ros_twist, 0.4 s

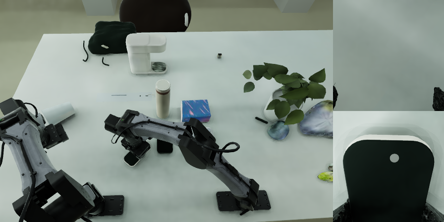R 209 135 15, -2 -3 -100, -65 -76 3, 59. L 184 434 159, 19 16 -97, 55 -83 -3, 93. Camera -118 35 826, 55 -3 -83, -4 -100 2

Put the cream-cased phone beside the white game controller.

right_twist: {linear: {x: 0.001, y: -0.002, z: 0.051}, angular: {x: -0.01, y: 0.01, z: 0.00}}
right_gripper: {position: 0.018}
left_twist: {linear: {x: 0.000, y: 0.000, z: 0.000}, angular: {x: 0.00, y: 0.00, z: 0.00}}
left_gripper: {position: 0.094}
